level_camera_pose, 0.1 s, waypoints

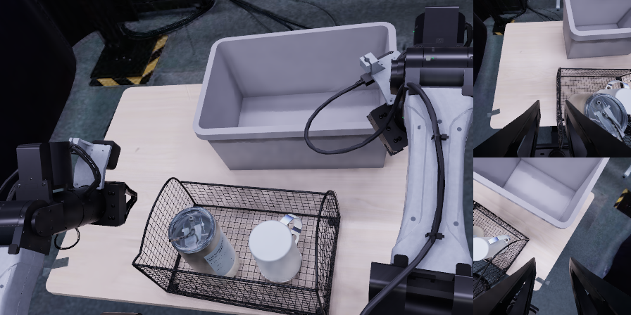R 99 608 453, -15 89 43, 92 -4 39, 51. L -370 628 414, 12 79 60, 98 1 -21, 37. Camera 868, -21 79 58, 97 25 0
R525652363485589543592496539051 L408657354512579560598501479037

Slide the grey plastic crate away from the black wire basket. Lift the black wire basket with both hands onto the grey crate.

R518655371472587541574492567050 L409662350515574565598500479036
